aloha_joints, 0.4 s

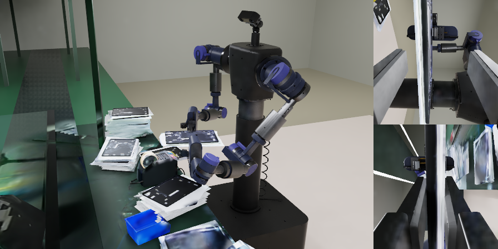R joints 94 -98 -108 -95 67 32 20, 351 114 281, 44 90 -1, 0 -1 -100, 10. L joints 51 89 -133 -80 -85 131 -28, 414 309 301, -26 -97 0, 1 0 100, 46. Camera 936 1677 930, -32 -88 -34, -94 34 0
[0.883, 1.546, -2.326, -1.393, -1.476, 2.292, -0.489, 0.52, 1.643, -1.713, -1.888, -1.655, 1.175, 0.558, 0.348, 0.11]

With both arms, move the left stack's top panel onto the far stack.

[0.886, 1.533, -2.317, -1.398, -1.488, 2.288, -0.497, 0.51, 1.643, -1.715, -1.887, -1.653, 1.171, 0.551, 0.349, 0.00]
